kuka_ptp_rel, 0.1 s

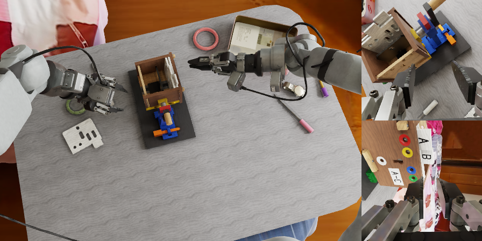R joints -148 -51 62 68 -16 34 49, 604 -106 207, 37 90 -24, 9 23 97, 20. L joints 127 60 -63 -75 -56 -29 48, 541 103 227, -3 -56 -83, -84 47 -28, 44. Camera 106 63 1254, 31 -9 -95, -26 -97 0

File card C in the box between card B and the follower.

R: GRIP(19.2)
L: PTP_REL {A1 -1.82, A2 0.01, A3 1.18, A4 -2.67, A5 3.99, A6 0.94, A7 -2.00}
L: GRIP(43.6)
